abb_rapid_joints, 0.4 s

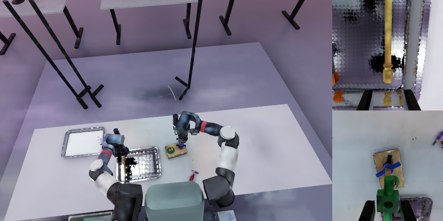R joints -99 -53 73 -90 -88 83 63, 403 -108 248, 0 -1 -100, -100 -1 0, 31. L joints -58 56 -45 -60 73 80 -107, 371 359 68, -17 -1 -98, -6 100 0, 35. Camera -94 23 1422, 53 -3 -85, -9 -100 -2
T_ROB_R: MoveAbsJ [-99.1,-52.6,72.9,-90.1,-87.6,83.4,62.7], vmax, fine, tool0;
T_ROB_R: g_MoveTo 30.7;
T_ROB_L: MoveAbsJ [-58.5,56.4,-45.4,-59.6,72.9,79.6,-106.8], vmax, fine, tool0;
T_ROB_L: g_MoveTo 35.0;

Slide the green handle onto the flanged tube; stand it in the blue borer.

T_ROB_R: MoveAbsJ [-97.2,-51.5,74.2,-89.0,-85.8,81.2,62.4], vmax, fine, tool0;
T_ROB_R: g_MoveTo 0.0;
T_ROB_L: g_MoveTo 36.2;
